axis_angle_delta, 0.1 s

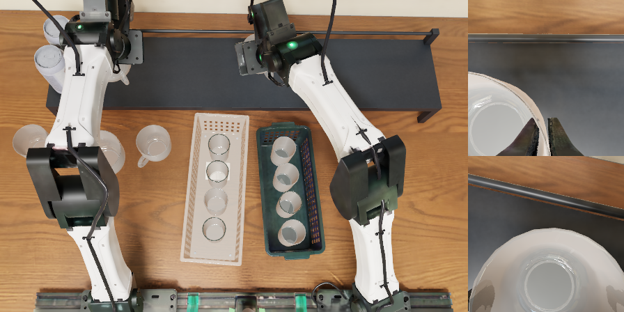R 548 -26 149, 54 15 -83, 27 -96 0, 78. L 540 270 167, 51 0 -86, 0 -100 -1, 9. Camera 45 52 928, 31 -2 -95, 0 -100 3

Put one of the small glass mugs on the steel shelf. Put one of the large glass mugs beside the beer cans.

right position: 0.7 0.4 -1.1; rotation: 0.98 0.20 0.01 0.1; gripper: 6.2
left position: 0.8 0.0 -1.1; rotation: 0.74 -0.52 0.43 0.1; gripper: 0.0
